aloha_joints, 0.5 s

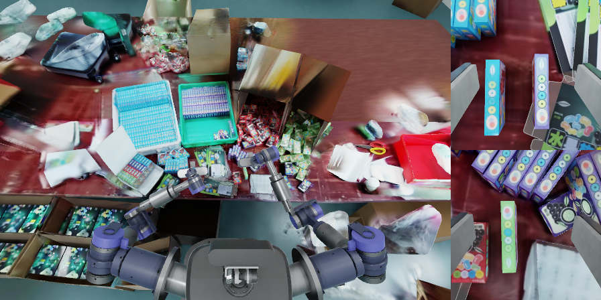R joints 137 -95 -99 -71 -2 94 17, 604 -106 120, 40 6 -91, 14 -99 0, 65. L joints 52 80 -42 -93 -8 100 -69, 555 219 114, 47 6 -88, 14 -99 1, 65. Camera -112 44 1454, 52 0 -85, 0 -100 1
[0.910, 1.403, -0.733, -1.619, -0.145, 1.742, -1.207, 0.72, 2.395, -1.651, -1.723, -1.236, -0.035, 1.646, 0.296, 0.72]

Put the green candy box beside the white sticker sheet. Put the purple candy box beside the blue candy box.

[0.925, 1.392, -0.772, -1.713, -0.140, 1.822, -1.183, 1.00, 2.390, -1.632, -1.708, -1.333, -0.024, 1.736, 0.274, 1.00]
